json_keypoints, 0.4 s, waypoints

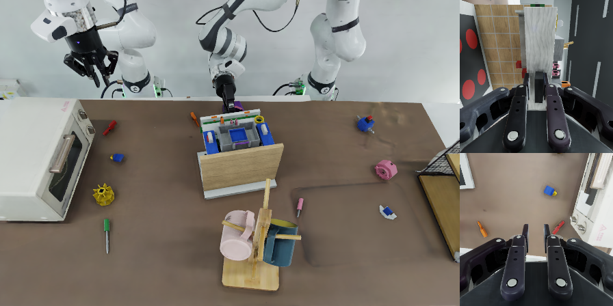R 404 -367 345, 0 0 -100, 12 -99 0, 22. L 356 -2 167, 99 16 1, -1 0 100, 20. Camera 1031 -35 884, -58 3 -81, 1 100 2
{"right": {"points": [403.9, -367.0, 465.2, 401.9, -346.1, 345.2, 407.0, -387.3, 345.1]}, "left": {"points": [237.4, -21.1, 166.4, 355.6, -1.7, 187.6, 355.9, -1.7, 147.1]}}

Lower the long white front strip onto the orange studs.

{"right": {"points": [404.0, -367.0, 465.2, 401.9, -346.0, 345.2, 407.0, -387.5, 345.2]}, "left": {"points": [237.0, -19.0, 173.1, 354.8, 3.7, 193.1, 354.8, 4.1, 153.5]}}
